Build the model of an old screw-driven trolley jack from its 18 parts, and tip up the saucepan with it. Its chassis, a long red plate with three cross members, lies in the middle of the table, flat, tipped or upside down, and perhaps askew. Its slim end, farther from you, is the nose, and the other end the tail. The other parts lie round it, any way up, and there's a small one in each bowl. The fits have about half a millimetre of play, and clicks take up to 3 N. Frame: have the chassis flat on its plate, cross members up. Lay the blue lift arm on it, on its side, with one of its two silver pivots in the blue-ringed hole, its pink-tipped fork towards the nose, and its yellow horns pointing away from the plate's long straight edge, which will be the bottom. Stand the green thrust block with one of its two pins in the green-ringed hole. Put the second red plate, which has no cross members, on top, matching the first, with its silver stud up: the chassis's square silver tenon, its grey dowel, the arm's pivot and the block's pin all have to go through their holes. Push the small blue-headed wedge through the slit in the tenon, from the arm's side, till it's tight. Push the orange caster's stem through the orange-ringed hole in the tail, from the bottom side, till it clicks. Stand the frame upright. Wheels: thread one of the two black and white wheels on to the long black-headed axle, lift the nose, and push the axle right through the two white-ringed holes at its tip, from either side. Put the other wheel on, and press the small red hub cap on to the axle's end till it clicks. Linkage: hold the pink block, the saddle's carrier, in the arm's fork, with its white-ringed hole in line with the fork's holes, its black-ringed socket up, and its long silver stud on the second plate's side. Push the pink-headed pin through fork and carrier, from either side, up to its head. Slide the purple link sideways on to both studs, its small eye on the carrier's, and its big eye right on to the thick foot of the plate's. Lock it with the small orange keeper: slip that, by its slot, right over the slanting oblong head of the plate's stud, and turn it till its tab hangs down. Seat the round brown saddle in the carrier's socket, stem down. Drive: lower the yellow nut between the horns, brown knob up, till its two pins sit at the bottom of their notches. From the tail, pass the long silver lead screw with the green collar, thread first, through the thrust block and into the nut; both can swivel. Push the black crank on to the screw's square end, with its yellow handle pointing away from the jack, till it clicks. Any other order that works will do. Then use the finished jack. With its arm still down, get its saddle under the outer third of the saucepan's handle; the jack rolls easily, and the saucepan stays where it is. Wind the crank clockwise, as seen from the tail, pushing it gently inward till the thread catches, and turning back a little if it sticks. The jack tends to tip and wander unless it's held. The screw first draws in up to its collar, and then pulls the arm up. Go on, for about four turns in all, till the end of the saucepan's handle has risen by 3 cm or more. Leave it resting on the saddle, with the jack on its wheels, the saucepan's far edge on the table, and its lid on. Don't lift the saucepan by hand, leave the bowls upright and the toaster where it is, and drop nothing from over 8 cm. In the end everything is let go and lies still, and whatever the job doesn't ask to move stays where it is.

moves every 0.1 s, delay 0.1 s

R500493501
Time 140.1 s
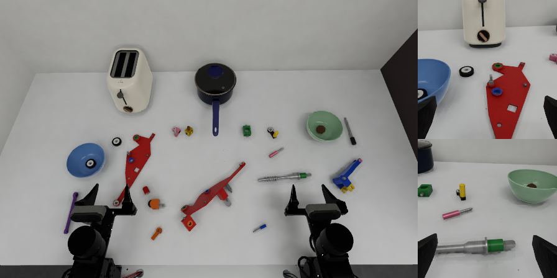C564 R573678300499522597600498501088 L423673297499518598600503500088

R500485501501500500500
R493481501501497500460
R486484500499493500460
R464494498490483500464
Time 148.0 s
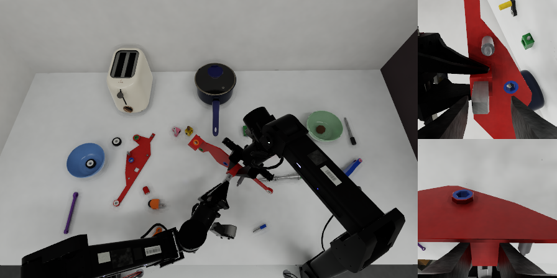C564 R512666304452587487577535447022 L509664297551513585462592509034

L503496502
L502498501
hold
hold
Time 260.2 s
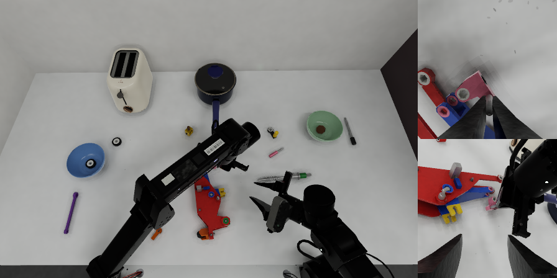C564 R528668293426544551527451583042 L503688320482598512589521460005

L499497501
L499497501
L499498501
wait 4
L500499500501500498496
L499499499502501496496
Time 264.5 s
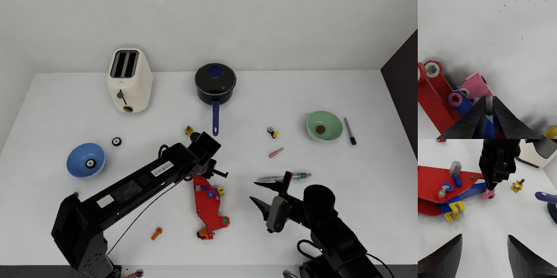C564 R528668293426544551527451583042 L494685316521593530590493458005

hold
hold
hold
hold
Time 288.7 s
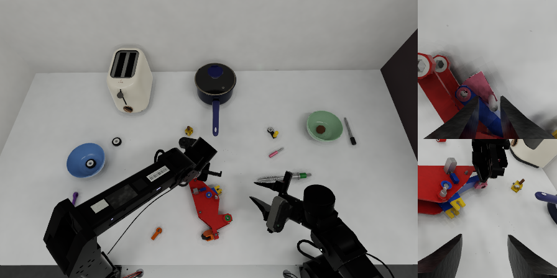C564 R528668293426544551527451583042 L487686314509594533597499477017

hold
R508499501496505500500 L500494498
R516497503493510500500 L499488496
R529496505482521499500 L504475493502504497510
R538496506472529499500 L509466490504508495510
R542498505466535499500 L535473497509518490505
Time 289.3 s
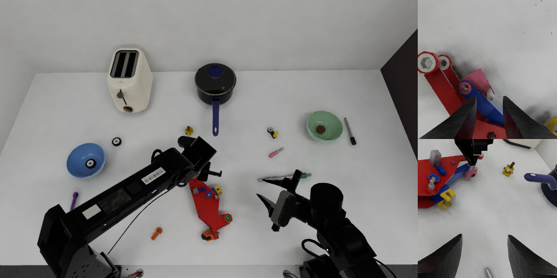C564 R537664296439554558546465582042 L488678312513592536596496473026

R542502503464538499500 L558487505513526486500
R543502501465540498500 L572500513516528485500
R544500501466541497500 L574507516518527486500
R542499501472538497500 L573512518519525487500
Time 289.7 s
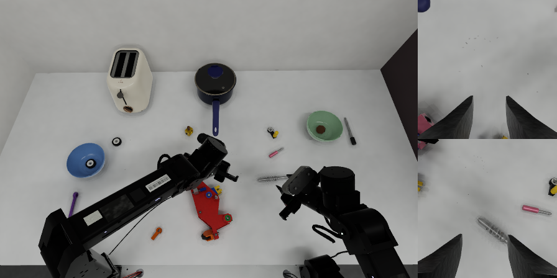C564 R553662298469580552581494558042 L511676316541580544582489443026

R539499500478534497500 L572514519519523487500
R530499499486524497500 L568517519520521487500
R522500499491517498500 L566517520520519487500
R512501499495509499500 L552519517517515489500
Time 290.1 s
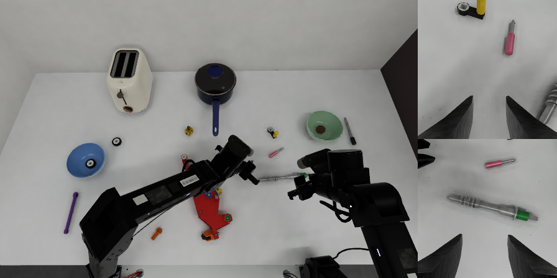C564 R565661298487590542596500528042 L536685324563562547563495423026

R505501499498503499500 L539521513514512491500
R502501499 L524516509508507495500
L515511505504504497500
L508505502502502498500
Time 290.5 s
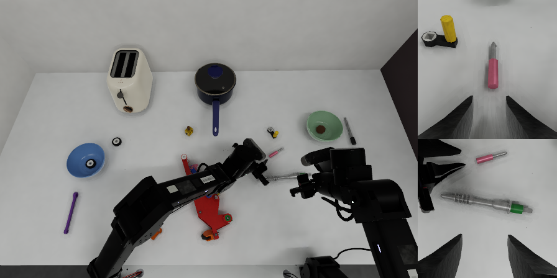C564 R566661298489591541597501526042 L546692327571553547556500417026

L504503500
L502503499
L502503499
L502503499
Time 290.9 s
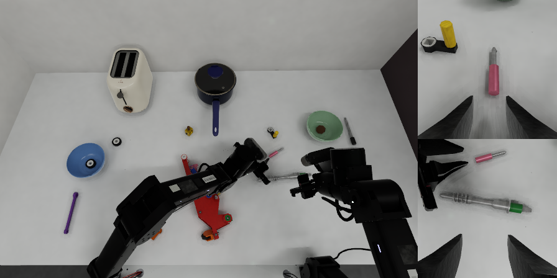C564 R566661298489591541597500525042 L547692328572551548555500417026

L502503499
L501502499
hold
hold
hold
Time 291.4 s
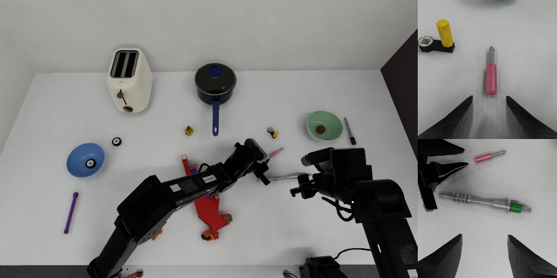C564 R566661298489591541597500525042 L547692328572551547554500416026

hold
L503503502
L506504504
L509506505
L509506505
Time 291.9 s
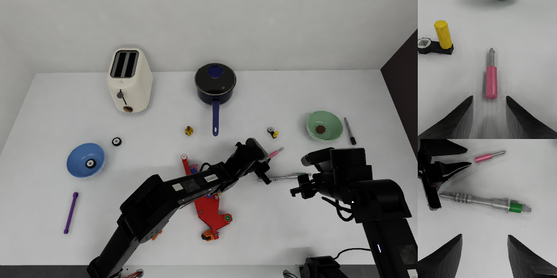C564 R566661298489591541597500525042 L549693329573550547554500416026

L507507504
L505506503
L503504502
L503504502
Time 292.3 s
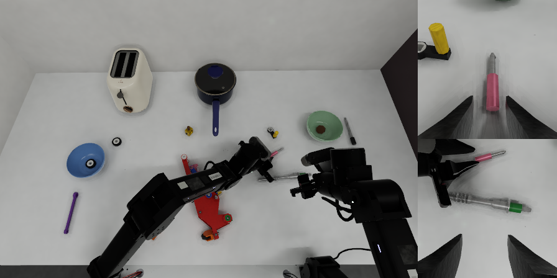C564 R566661298489591541597500525042 L552695331573550547554500416026

L504504503
L504505502
L502504501
L501503500
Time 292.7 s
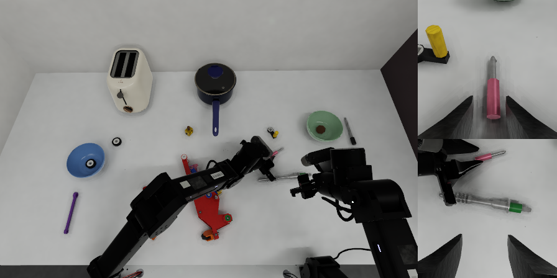C564 R566661298489591541597500525042 L554696332573550547554500416026

L501503501
L501503501
L500503500499500501474
L499502500499500501474
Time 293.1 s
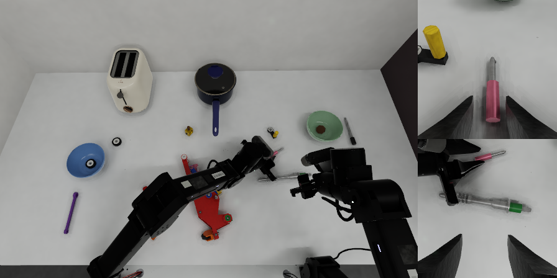C564 R566661298489591541597500525042 L554696332573550547554500416020

L499502500499500500487
L499502499499500500491
L499501499500500500491
L499501499500500500491
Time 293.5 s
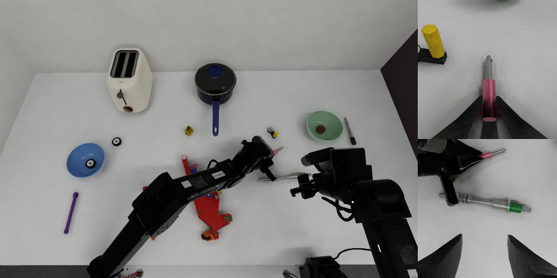C564 R566661298489591541597500525042 L554696332573550546554500416010

hold
hold
hold
hold
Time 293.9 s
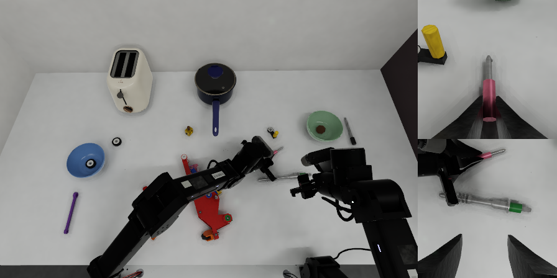C564 R566661298489591541597500525042 L554696332573550547554500416010

L499493500
L499485500
L490467498488496500491
L482449497477492499491
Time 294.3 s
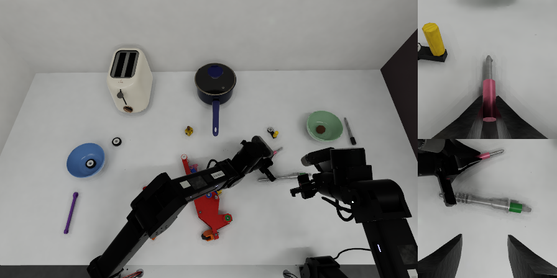C564 R566661298489591541597500525042 L553695331572553545554498416010

L467439495468486498491
L454444493463481499491
L445457489459477501491
L442464486458475501491
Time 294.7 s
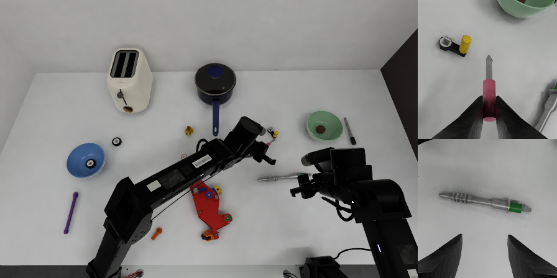C564 R566661298489591541597500525042 L538671329564569533571463440010

R491502502500496501500 L441471485459472501491
R482503505500492503500 L442475486460470502491
R460507512502481508500 L444481486461469502491
R442510516504473514500 L444486485462468502491
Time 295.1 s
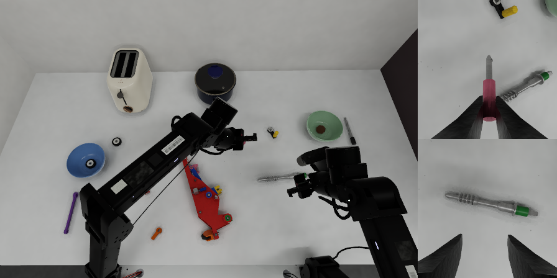C564 R560663300482590539594503535042 L517661325554583516584447493010

R428511520507466520500 L445492486464467503491
R423509521510462524500 L448495486465466503491
R421508522512461525500 L451502487466465503491
R421507521512462526500 L453506488467464503491
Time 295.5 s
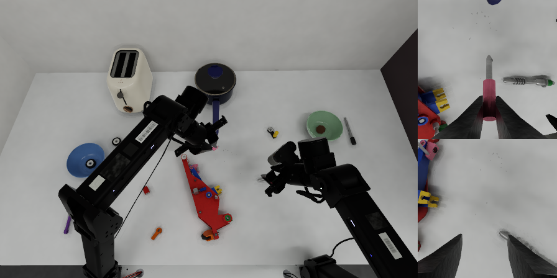C564 R536668306448580530570520569042 L499660322548588501578457545010

R432505517510469521500 L457515488468465504491
R444503514509475516500 L461520489469466504491
R461499510507484511500 L474524491474473504491
R474498506504490507500 L484525494479479503491
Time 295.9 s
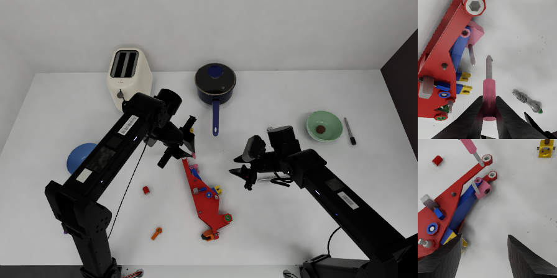C564 R512673312423563513536525590042 L483667318546588487550486586010

R487497502502495504500 L493521496488488502491
R494497501501497502500 L498517497495495501491
R497498500 L499507500
R498499499
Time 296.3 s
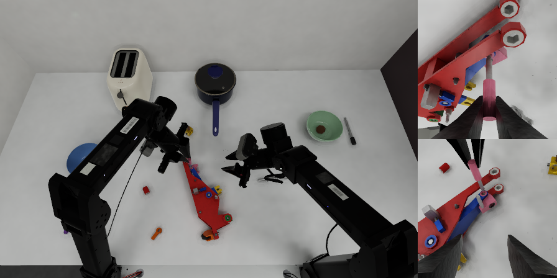C564 R508672314421560510530523593042 L481675317547586481537500593010

R498499498 L499499499
R498499498 L498498498
R498500499 L498498498
L498499498
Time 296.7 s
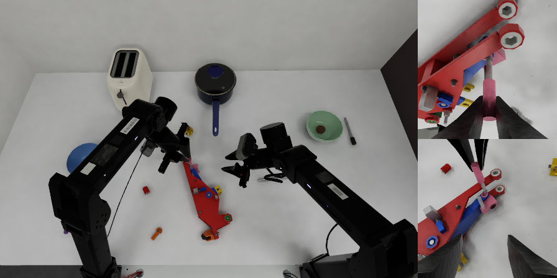C564 R508672313420559510529523593042 L481675317547586482537499593010

L499499498
hold
hold
hold
